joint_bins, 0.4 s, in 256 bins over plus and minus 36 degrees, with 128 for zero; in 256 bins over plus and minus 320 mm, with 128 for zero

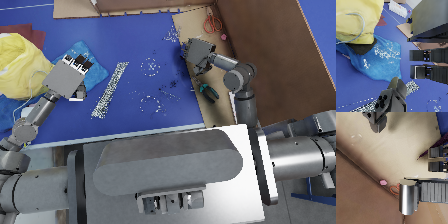R joints -99 116 -120 120 -2 -67 107, 451 -214 62, 17 -51 -84, -92 -40 5, 104, tips -60 -37 150, -93 -156 147, -69 -176 144, -5 -90 65. L joints -64 -20 -89 135 -106 6 -103, 381 310 169, 21 13 -97, 95 -25 17, 21, tips -57 92 119, -57 117 115, -33 140 123, -11 105 32. Camera 65 -2 910, 17 -2 -99, -12 -99 0

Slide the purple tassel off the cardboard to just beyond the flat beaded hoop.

129 121 127 125 131 133 134 216 128 128 128 128 128 128 128 128 128 128 128 128 128 128 128 128 128 128 128 46 128 128 128 128 128 128 128 128 128 128 128 128
